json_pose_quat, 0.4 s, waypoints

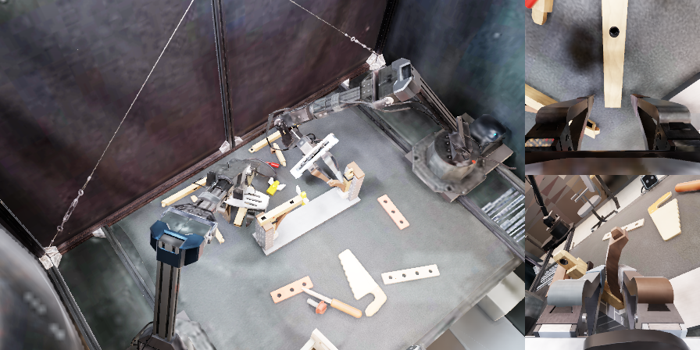R 116 -128 110, -96 -12 -27, 7 79 -60, 11. L 217 127 16, -9 11 -99, -79 -61 0, 44. Camera -285 417 1215, 41 -31 -86, -59 -80 0
{"right": {"position": [0.116, -0.128, 0.110], "rotation": [0.556, -0.217, -0.767, 0.236], "gripper": 0.011}, "left": {"position": [0.217, 0.127, 0.016], "rotation": [0.031, -0.895, 0.441, 0.066], "gripper": 0.044}}

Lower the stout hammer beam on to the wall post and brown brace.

{"right": {"rotation": [0.555, -0.217, -0.767, 0.236], "gripper": 0.008}, "left": {"position": [0.215, 0.131, 0.014], "rotation": [0.034, -0.894, 0.441, 0.069]}}
